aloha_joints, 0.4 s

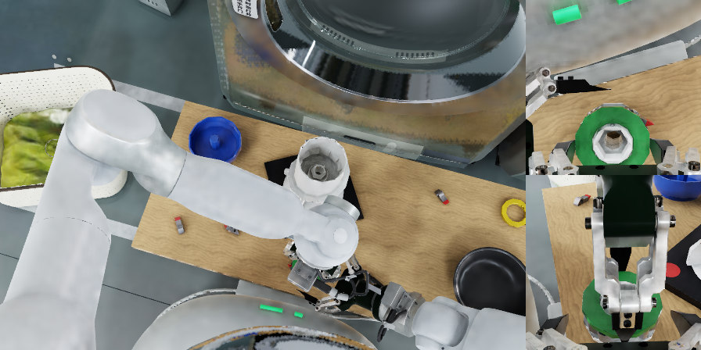R joints -7 40 -92 94 43 15 2, 294 -30 152, 22 79 -57, 96 -27 0, 96. L joints -6 -74 82 -95 35 -13 66, 297 -26 170, -1 0 -100, 28 96 -1, 70. Camera 105 22 1264, 31 8 -95, 26 -97 0
[-0.111, -1.284, 1.438, -1.664, 0.616, -0.233, 1.148, 0.72, -0.118, 0.706, -1.606, 1.635, 0.758, 0.270, 0.030, 0.99]

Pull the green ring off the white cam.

[-0.111, -1.284, 1.438, -1.664, 0.616, -0.234, 1.148, 0.61, -0.121, 0.707, -1.605, 1.633, 0.761, 0.270, 0.037, 0.57]
